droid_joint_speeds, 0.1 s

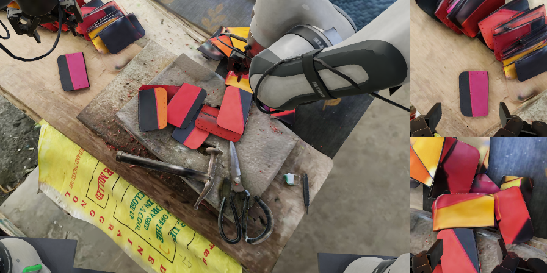R joints -2 12 32 -138 -16 150 63, 437 -123 111, 6 -1 -100, -35 -94 -1, 75. L joints 20 13 -23 -131 8 143 -28, 528 349 126, 0 0 -100, 30 -95 0, 81. Camera -1 1 876, 37 -2 -93, 5 -100 4

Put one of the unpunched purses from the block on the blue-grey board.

[0.00, -0.07, 0.07, -0.09, 0.15, -0.02, -0.19, 0.02, 0.00, 0.00, 0.00, 0.00, 0.00, 0.00, 0.00, 0.09]
